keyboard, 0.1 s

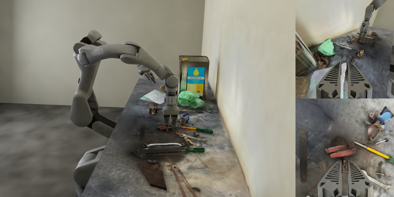R 143 790 1583, 0 100 0, 100 0 5, 23. L 41 639 2140, 49 58 -65, -80 0 -61, 26. Camera 811, 0 34 94, 100 0 0

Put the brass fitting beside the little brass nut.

R> x1
